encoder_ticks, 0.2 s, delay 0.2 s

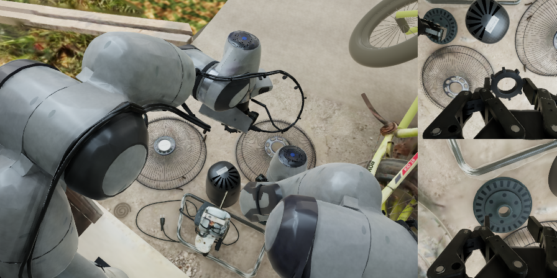R joints 9 44 9 -120 -22 163 48, 514 -6 87, 1 0 -100, 21 98 0, 59. L joints 4 16 -5 -122 3 139 -13, 572 198 301, 0 0 -100, -14 99 0, 52. Camera 96 -53 1141, 41 29 -87, 58 -82 0
2153,2543,2156,680,1796,3904,2597,59,2091,2235,1987,659,2084,3625,1905,52

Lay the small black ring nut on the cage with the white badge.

2161,2545,2149,684,1778,3907,2615,59,2091,2235,1987,659,2084,3625,1905,12
